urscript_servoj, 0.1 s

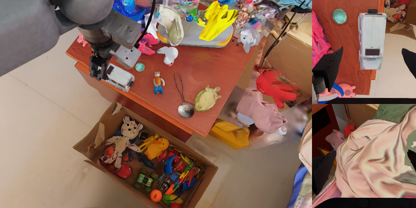R joints -69 -6 55 66 56 -33 -65, 542 -575 719, 71 38 -59, 48 -87 2, 92. L joints 118 65 -86 -65 -37 25 83, 586 169 594, 1 -1 -100, -99 11 -1, 79. Camera 366 -47 1254, 24 11 -96, 40 -92 0
servoj([-1.2121, -0.1034, 0.9597, 1.1599, 0.9763, -0.5776, -1.1292]) # right
rq_move(0) # right
servoj([2.0609, 1.1420, -1.5011, -1.1377, -0.6387, 0.4425, 1.4466]) # left
rq_move(36) # left

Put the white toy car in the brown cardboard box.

servoj([2.0568, 1.1519, -1.3769, -1.1709, -0.7398, 0.4055, 1.3397]) # left
rq_move(40) # left
